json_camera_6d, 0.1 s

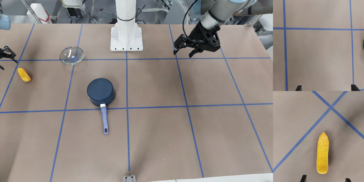R -755 -155 763, -5 43 90, 74 -59 32, 72. L 230 -183 651, -29 42 86, -96 -8 -28, 88. Camera 808, 4 -42 -91
{"right": {"position": [-0.755, -0.155, 0.763], "rotation": [-0.669, -0.684, 0.290, 0.742, -0.591, 0.317], "gripper": 0.072}, "left": {"position": [0.230, -0.183, 0.651], "rotation": [0.044, 0.904, -0.425, -0.957, -0.084, -0.278], "gripper": 0.088}}

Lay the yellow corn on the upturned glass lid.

{"right": {"position": [-0.763, -0.147, 0.792], "rotation": [-0.676, -0.680, 0.283, 0.736, -0.600, 0.315], "gripper": 0.072}, "left": {"position": [0.230, -0.183, 0.651], "rotation": [0.044, 0.904, -0.425, -0.957, -0.084, -0.278], "gripper": 0.087}}
